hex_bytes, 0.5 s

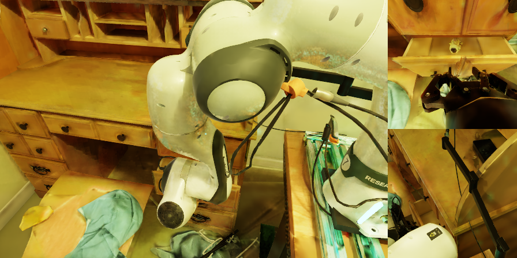R 3 737 569, 17 65 74, 97 0 -22, 63. Camera 509, 0 61 79, 100 0 0

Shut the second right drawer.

98E8039BD80080080040C
